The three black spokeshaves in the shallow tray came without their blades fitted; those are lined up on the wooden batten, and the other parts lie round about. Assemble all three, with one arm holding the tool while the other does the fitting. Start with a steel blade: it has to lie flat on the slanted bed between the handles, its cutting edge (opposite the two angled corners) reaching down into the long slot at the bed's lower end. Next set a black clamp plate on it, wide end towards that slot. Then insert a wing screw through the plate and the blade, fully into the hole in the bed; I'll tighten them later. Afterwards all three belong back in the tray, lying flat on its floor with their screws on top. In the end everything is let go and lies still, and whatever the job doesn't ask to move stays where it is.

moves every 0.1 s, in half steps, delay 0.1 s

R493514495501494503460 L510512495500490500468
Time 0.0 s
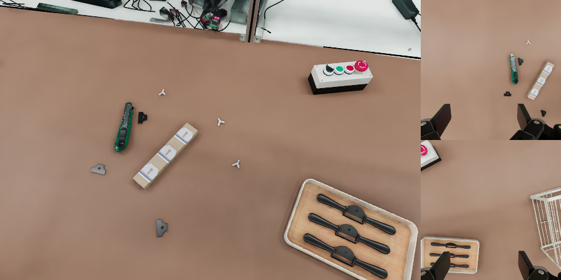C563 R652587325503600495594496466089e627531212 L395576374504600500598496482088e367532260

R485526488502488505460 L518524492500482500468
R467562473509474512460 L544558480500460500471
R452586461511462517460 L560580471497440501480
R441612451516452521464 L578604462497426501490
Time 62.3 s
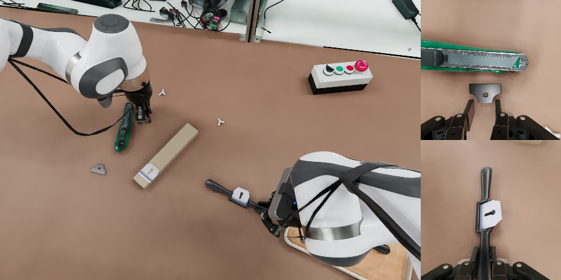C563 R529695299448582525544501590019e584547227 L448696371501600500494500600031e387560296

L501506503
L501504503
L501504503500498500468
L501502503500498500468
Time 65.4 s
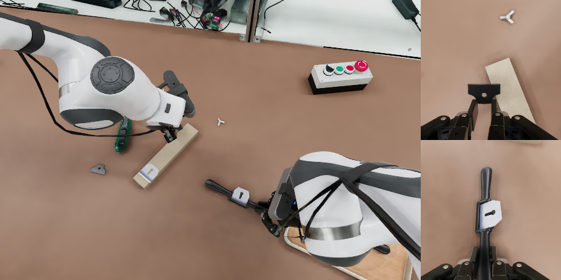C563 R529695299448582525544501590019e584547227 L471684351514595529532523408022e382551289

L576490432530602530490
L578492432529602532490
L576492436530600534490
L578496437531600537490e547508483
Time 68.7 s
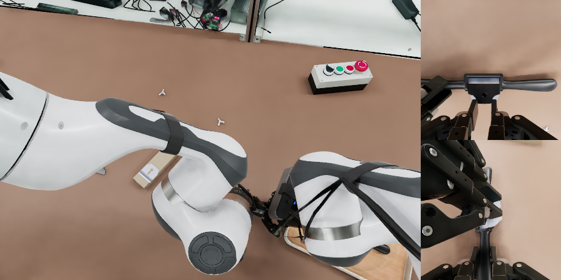C563 R529695299448582525544501590019e584547227 L519689310523583551410498544022e410562281

L503514503
L505508504
L506504502
hold
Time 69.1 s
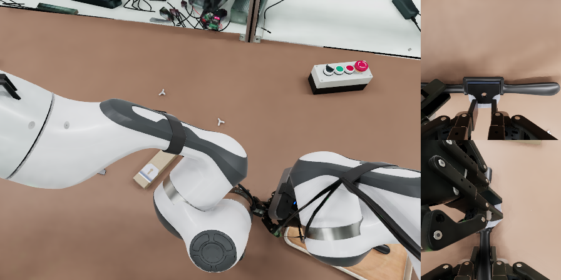C563 R529695300448582525545501590019e584547227 L519690310523583551410498544022e411563282

hold
hold
hold
hold
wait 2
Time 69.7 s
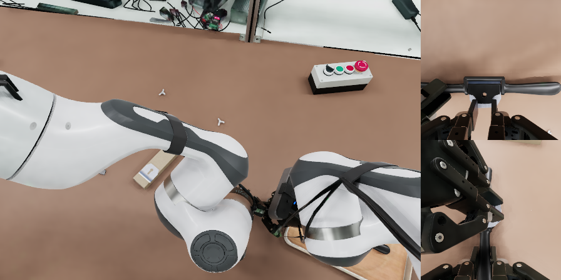C563 R529695300448582525545501590019e584547227 L519691310523583551410498544022e411564282

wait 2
L500500500500500500514
L500500500500500500509
L500500500500500500509
hold
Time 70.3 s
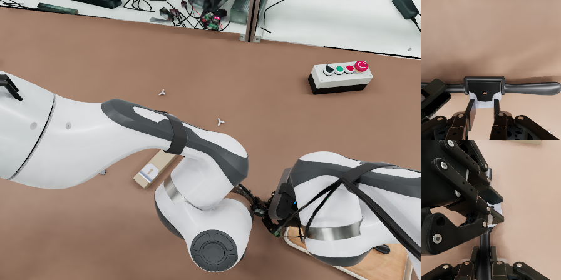C563 R529695300448582525545501590019e584547227 L519691310523583551410498544031e411563282

L496484492
L494468487
L489454502494494498500
L481454523486488497500
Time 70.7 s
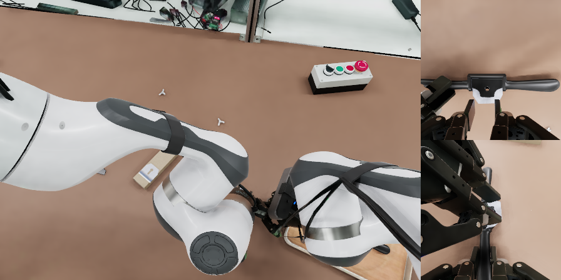C563 R529695300448582525544501590019e584547227 L519685309523583550410499543030e409561282

L475472570472472496500
L473482599462460493500
L475496621459454496500
L478506620458452498500
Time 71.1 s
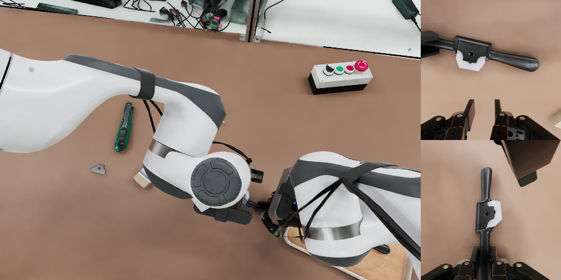C563 R529695300448582525544501590019e584547227 L513681328516592535402511516030e402563289

L479518616459448502500
L481516617461448503500
L481526612463450508500
L482534608467452509500
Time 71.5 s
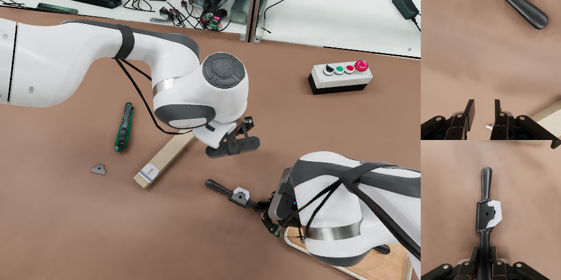C563 R529695300448582525544501590019e584547227 L507685353505599511404508474030e402578299

L492530576478468509500
L500518547487480506500
L501502515494490504500
L497496508
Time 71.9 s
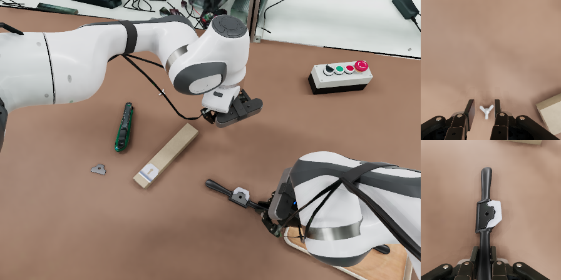C563 R529695300448582525544501590019e584547227 L506690364500600500410500457030e408592301

hold
hold
hold
L498510499
L496520499500502500500
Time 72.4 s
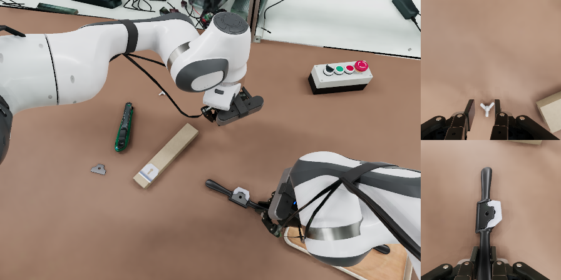C563 R529695299448582525544501590019e584547227 L506691364500600500410500457030e409594301

L498524499
L499514502
L499508502
L499510502
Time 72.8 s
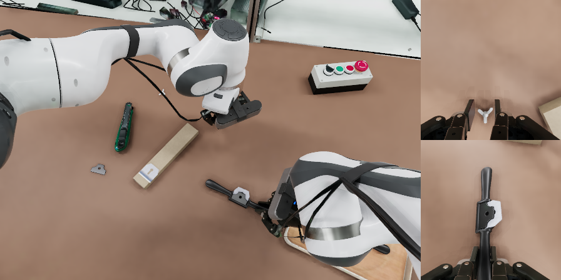C563 R529695299448582525544501590019e584547227 L506694364500600499409500458030e409595301

L499514502
L501512503
L501506503
L501504503
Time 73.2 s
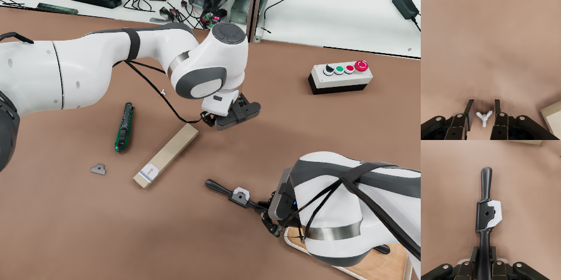C563 R529695299448582525544501590019e584547227 L506696364500600499409500458030e409596302

L499506502
L499504502
hold
L501502503502502501469
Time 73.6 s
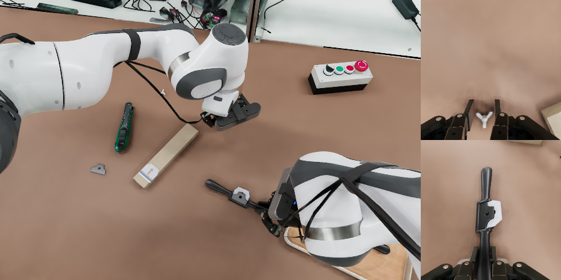C563 R529695299448582525544501590019e584547227 L506697364500600499409499458031e409597301

L501502503502502501469
L499502502502500501473
L500502500500500500479
L500502500500500500479
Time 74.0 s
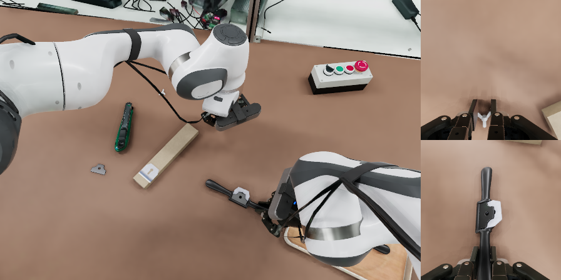C563 R529695299448582525544501590019e584547227 L506697364499600500409499458021e409596301

L500502500500500500479
L500486500
L500470500
L501446485492504497490
L499430468484508496490
L502438429466520488490
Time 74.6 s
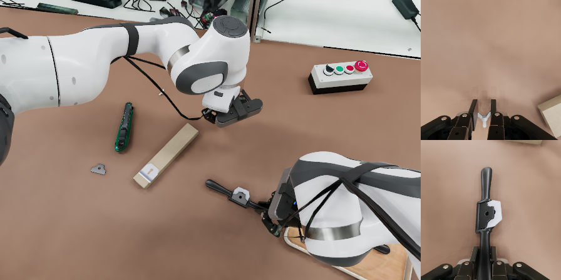C563 R529695299448582525544501590019e584547227 L507688362501600495408499461021e407594302

L509450399452528480490
L513464377440532472490
L514468373439534467490
L516476368439532463490
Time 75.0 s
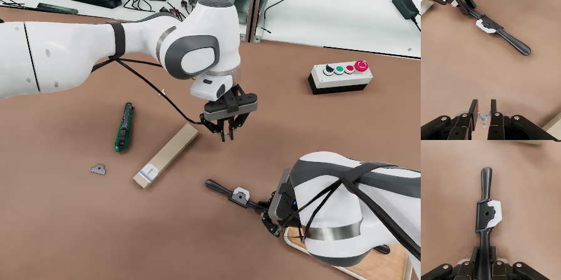C563 R529695299448582525544501590019e584547227 L509680338514589456402506482021e401595306

L515482369441530462490
L512492396453522466490
L510498421463516472490
L505496457482508485490
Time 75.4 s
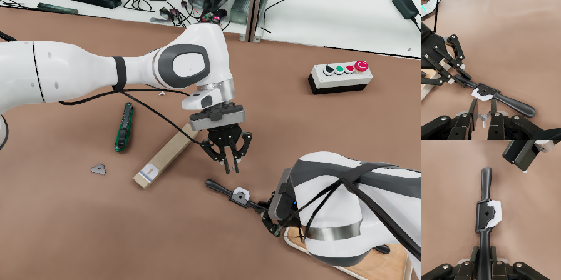C563 R529695299448582525544501590019e584547227 L512680316523564426404526493021e396603310

L500492481492504493490e500494500
L498488499e501482498
L500490500
L501496498
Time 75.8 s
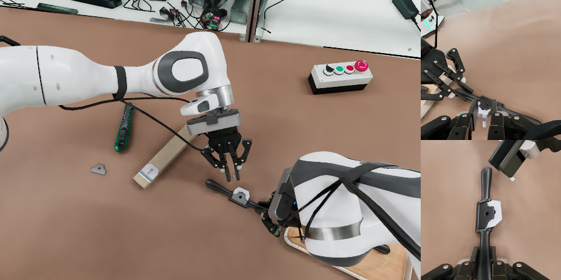C563 R529695299448582525544501590019e584547227 L512679314523560424404528493021e395605310

hold
hold
L500496500
hold
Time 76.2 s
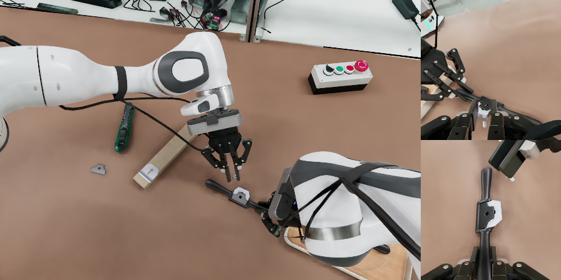C563 R529695299448582525544501590019e584547227 L512679314523560424404529493021e395604310

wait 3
L501504492
L503508486
L508516473
L510522467
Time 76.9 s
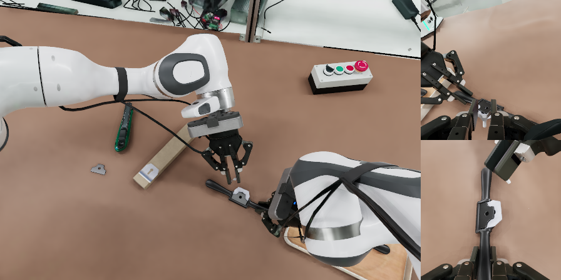C563 R529695299448582525544501590019e584547227 L513680311523560423404529494021e395604310

L507516475
L505514481
L504512482502500501490
L506514477
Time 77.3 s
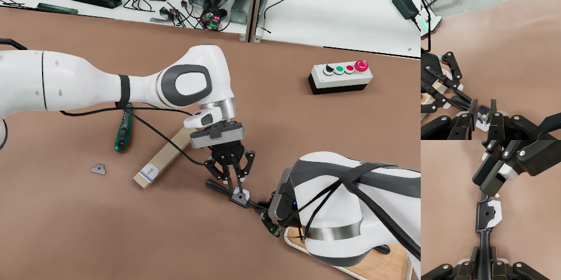C563 R529695299448582525544501590019e584547227 L514683306523560423404529494021e395604311

L506512483
L502510490
L501510492
L504510489
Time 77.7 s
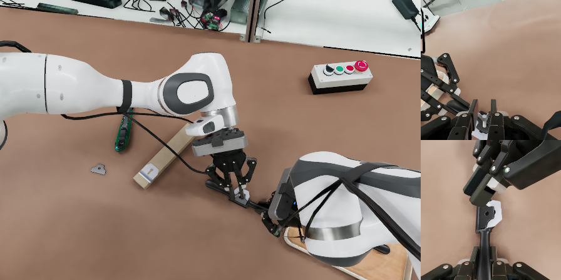C563 R529695299448582525544501590019e584547227 L515685303523560424404528494021e395604310

L504508489e503490497
L505510493e505492498
L505510498
L504508499
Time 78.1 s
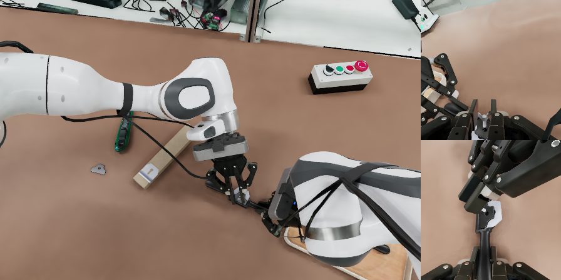C563 R529695299448582525544501590019e584547227 L515686301523561424404528494021e395604310

L502506501
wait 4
L502502501
L501504503
L501504503
L501504503
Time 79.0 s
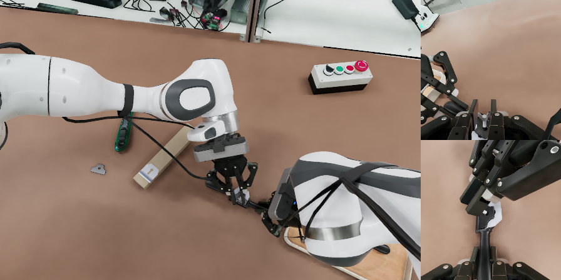C563 R529695299448582525544501590019e584547227 L516687301523561424404528494021e396604310

L501504503
L501504503
L501502503
L501500503
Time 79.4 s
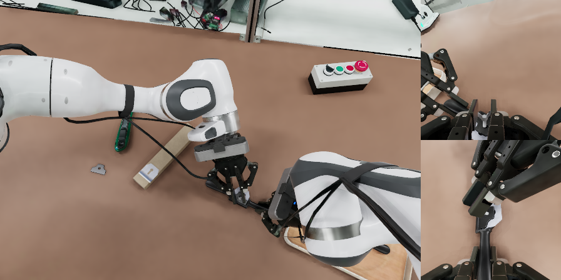C563 R529695299448582525544501590019e584547227 L516688302523561424404529494021e396605310

L502498505
L501498504
hold
hold
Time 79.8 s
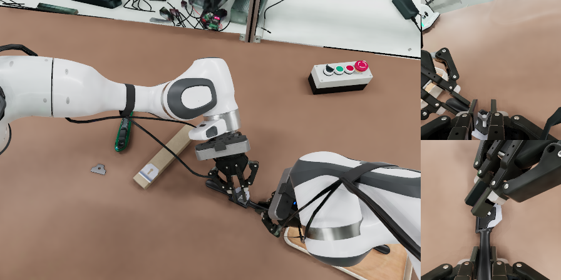C563 R529695299448582525544501590019e584547227 L517688302523561424404529494021e397605310

L499502502
L499504502
L501506503
L501506503
L502506505e510496495
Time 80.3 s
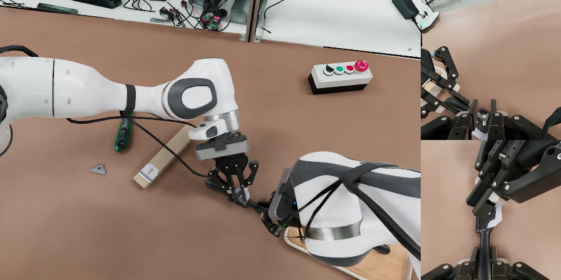C563 R529695299448582525544501590019e584547227 L517689303523561424404528494021e398606309

L502506505e510496495
L503504503
L501502503
L501504503
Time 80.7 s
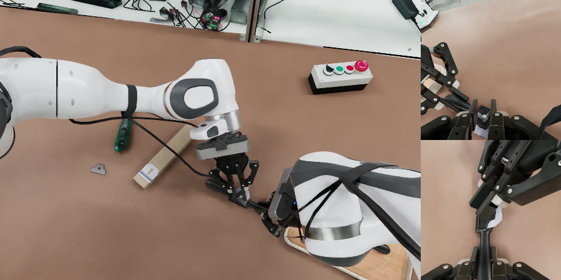C563 R529695299448582525544501590019e584547227 L517690304523561424404528494021e399606309

hold
hold
hold
hold
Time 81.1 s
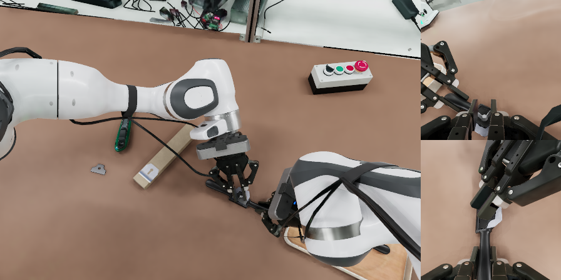C563 R529695299448582525545501590019e584547227 L517690304523561424404528494021e399606308

L500500500502500501514
L500500500502500501509
L500500500502500501509
L499500502
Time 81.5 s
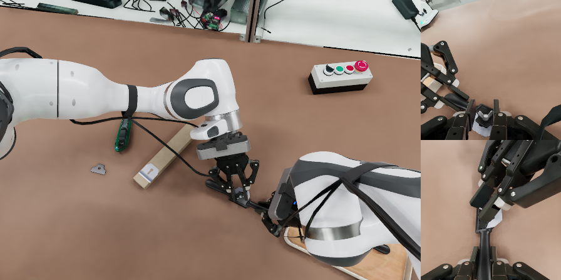C563 R529695299448582525544501590019e584547227 L517690304523561424404528494031e399606308

L496486511
L493472519
R500498500 L486438538
R500494500 L484416551
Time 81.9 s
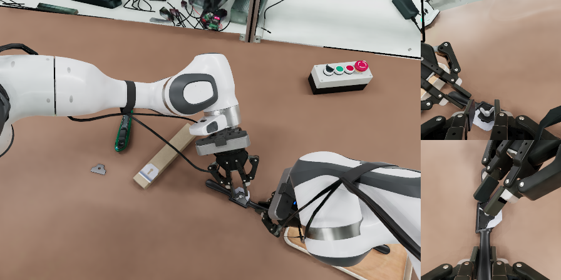C563 R529695299448582525544501590019e585547227 L516685308523562425404528494030e399604308

R500470500492500504490 L483416553
R500448500485500507490 L484430543
R502432501481498510490 L495466519
R504438499482498508490 L497486508
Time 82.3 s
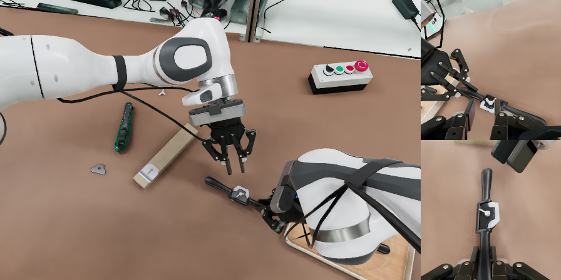C563 R529686300445581519545509589019e589544226 L513671317523562425404528494030e398600308

R503468497488498504490
R499486497
R499498496
hold
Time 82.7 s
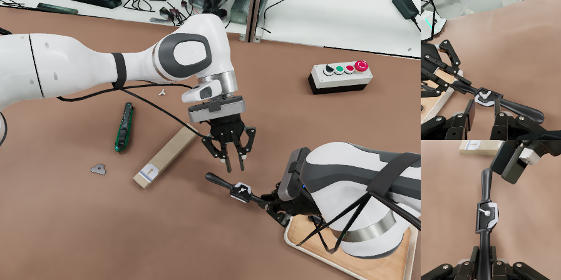C563 R530682300443581514544515589019e593541224 L513670317523562425404528494030e398600308

hold
hold
hold
hold
hold
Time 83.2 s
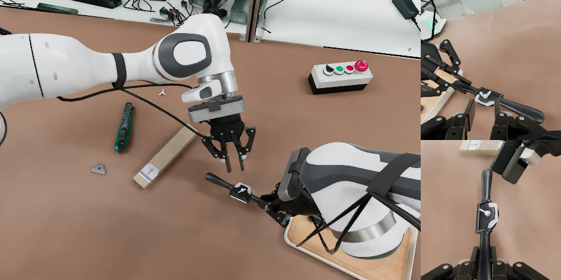C563 R529682300443581514544515589019e593541224 L513670317523561424404528494030e398600308

hold
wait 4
R510500495 L487498502507502498526
R520500490 L473498505514506497526
R546500478497500501490 L432500512534514495522
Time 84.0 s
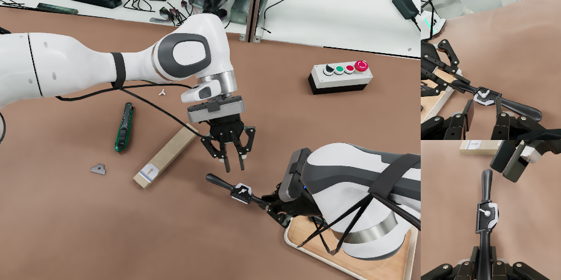C563 R531682299444581514544515589019e595540223 L511670318522564427405530497042e394594309

R564498470 L402502513547520494514
R590498458497500503490 L376514513557524495505
R599498451 L369524510559528496500
R604498448497498503490 L372540513560532498500
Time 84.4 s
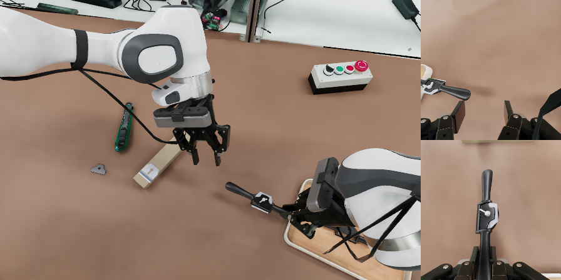C563 R548682291443581512544517588019e602536219 L488672322513587452408529526056e377574307

R603498450 L374542512559534500500
R603496450497498503490 L376550515556534505500
R604498448497500503490 L380556514553532506500
R602498448497498503490 L412550513538524505500
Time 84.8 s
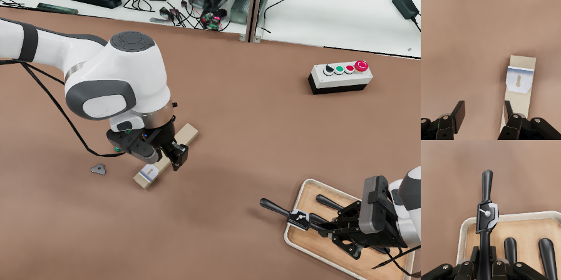C563 R569682280442581510543520588019e613531212 L463682326503599488418509556056e366556298

R605498451497498503490 L438540505528516504500
R595496456 L472520507514508503500
R586496461497500503490 L490508503506502502500
R559506472500500500490
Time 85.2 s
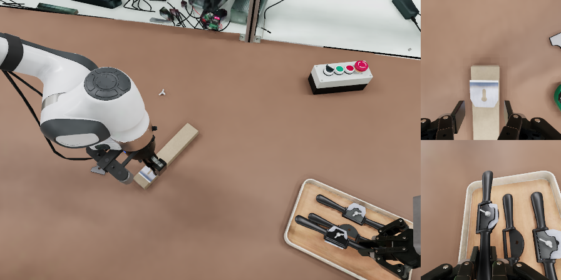C563 R589682271441580508543523587019e622529206 L456687326501600500422500563056e365551293

R539516480505498498490
R514540490513498494490
R505558493519500490490
R498550495516500491490
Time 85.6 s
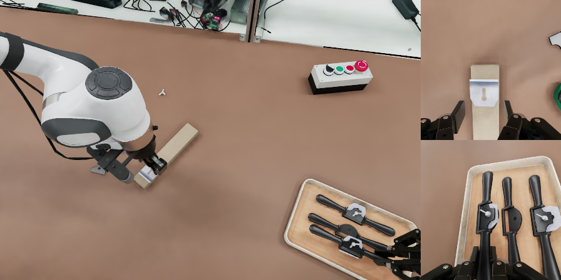C563 R595688267443581514542515589019e623529207 L456687326500600500422500563056e365551293

R492526497513500494490
R492506497512502496490
R497510486511502493490
R493510483506500494490
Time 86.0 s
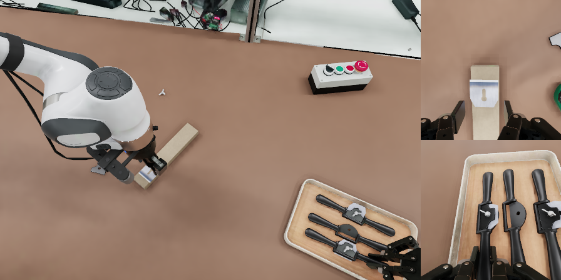C563 R593692265446582520543506590019e619531212 L456687326500600500422500563056e365551293

R496506494505500498490
R501504498
R499506496503500497490
R501504498
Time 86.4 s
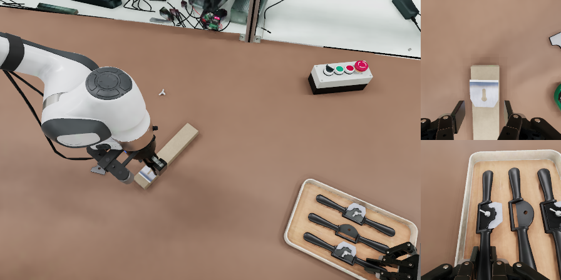C563 R592693264447582522543504590019e618531212 L456687326500600500422500563056e365551293

R501504498
R501504498
hold
hold
hold
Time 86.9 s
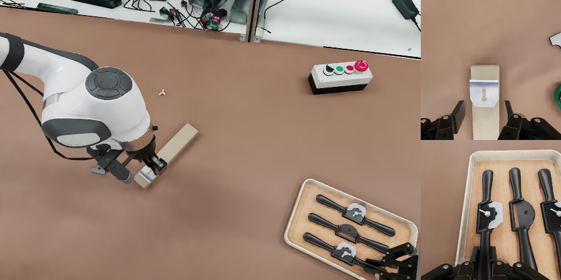C563 R592693264448582523543503590019e618531212 L456687326500600500422500563056e365551293

hold
hold
hold
hold
R502500501500500500514 L502512501503500503500
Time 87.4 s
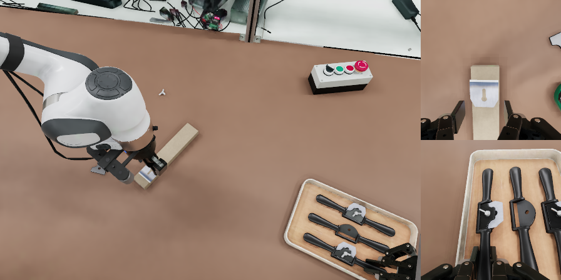C563 R592693264448582522543503590019e617531212 L456687326500600500422500563056e366551293

R502500501500500500512 L502526501508502507500
R502500501500500500512 L504532501508500507500
L506528502505500504500
R499480502 L500520506
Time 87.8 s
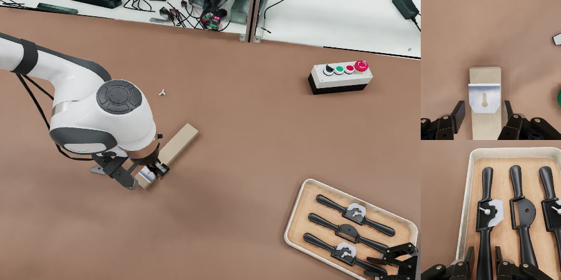C563 R592694264448583522543503590031e618530211 L456692326496600504423494563056e369552293

R500466500 L499514504
R507460515 L502504501
R513468530
R520488545502500501500 L501502503500500500460
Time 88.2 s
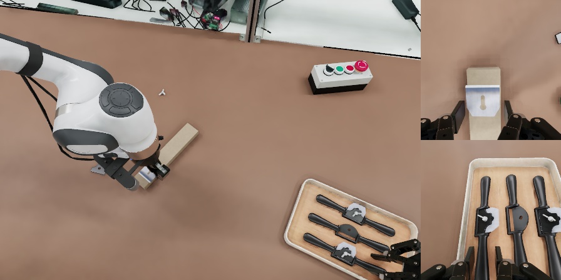C563 R593687267448582523543502590031e621529206 L456693326496600504423494563056e370553295

R520498545 L501502503500498500460
R516504538 L502502501500500500460
R511512527 L500502500500500500460
R506514519502500501500 L500502500500500500460
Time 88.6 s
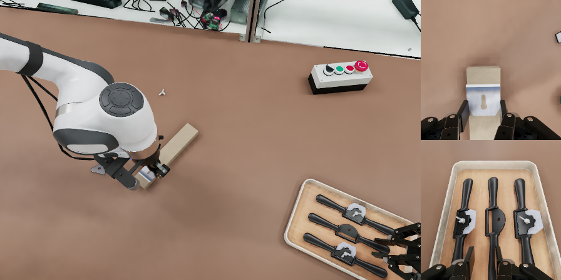C563 R597687275448582524543501590031e621530210 L456693327496600504423494563044e370553295

R506518513 L500502500500500500460
R502510511
R502508507
R499512502
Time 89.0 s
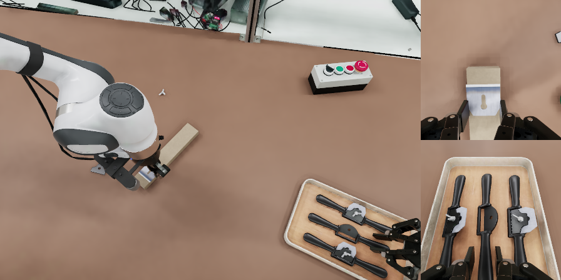C563 R598690277448582524543501590031e618531215 L456693327496600504423494563044e370553295

R500516500
R499512502
R499508502
R499506502
